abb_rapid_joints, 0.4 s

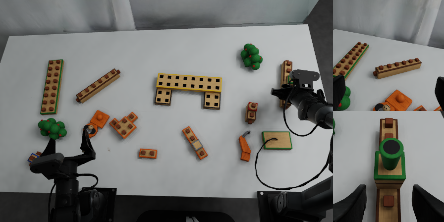R joints -13 103 -41 -3 -11 0, 398 -386 68, 68 -12 -72, -19 -98 -1, 51. L joints 8 -1 -1 14 19 -17, 176 349 194, 96 19 -21, 21 -97 9, 100. Camera -2 -2 869, 37 8 -93, 2 -100 -8
T_ROB_R: MoveAbsJ [-12.9,102.6,-40.6,-2.7,-11.1,-0.1], vmax, fine, tool0;
T_ROB_R: g_MoveTo 50.9;
T_ROB_L: MoveAbsJ [8.5,-0.6,-1.2,14.3,19.4,-17.1], vmax, fine, tool0;
T_ROB_L: g_MoveTo 99.8;

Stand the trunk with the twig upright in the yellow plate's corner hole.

T_ROB_R: MoveAbsJ [-12.8,104.3,-38.9,-1.2,-15.8,-1.5], vmax, fine, tool0;
T_ROB_R: g_MoveTo 52.0;
